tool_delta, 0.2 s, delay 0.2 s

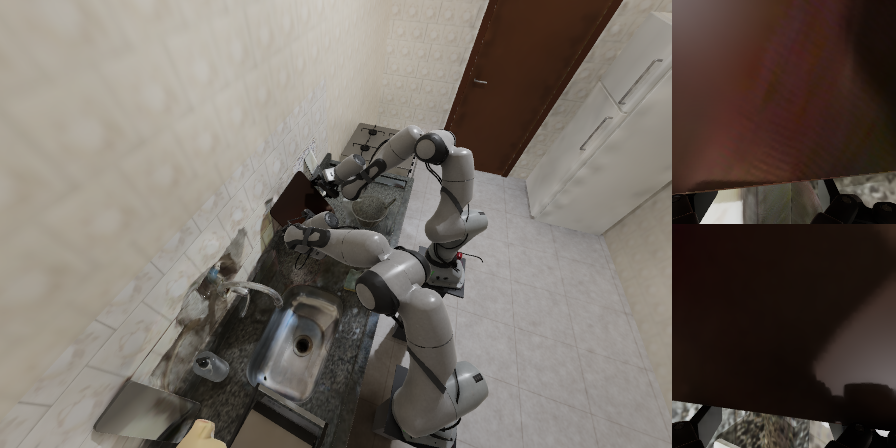R -99 999 1058, -62 77 17, -73 -64 24, 83. L -212 1006 739, -58 76 29, 72 64 -26, 80. Camera 1150, 1 77 64, 100 -1 0

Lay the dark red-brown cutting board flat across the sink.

R551491502508504500499 L526506484495508500501
